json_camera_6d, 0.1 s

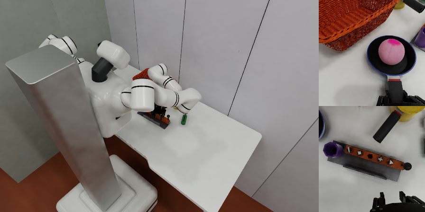R -7 64 1220, 0 70 72, 96 21 -21, 36. L -272 -48 1445, 58 54 61, 7 72 -69, 28. Camera 1027, 0 -70 -72
{"right": {"position": [-0.007, 0.064, 1.220], "rotation": [0.296, -0.683, 0.667, 0.955, 0.211, -0.207], "gripper": 0.036}, "left": {"position": [-0.272, -0.048, 1.445], "rotation": [0.815, -0.443, -0.374, 0.070, 0.716, -0.695], "gripper": 0.028}}

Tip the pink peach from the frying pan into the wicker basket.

{"right": {"position": [-0.007, 0.064, 1.220], "rotation": [0.295, -0.684, 0.667, 0.955, 0.211, -0.207], "gripper": 0.037}, "left": {"position": [-0.271, -0.072, 1.417], "rotation": [0.815, -0.442, -0.375, 0.068, 0.716, -0.695], "gripper": 0.000}}
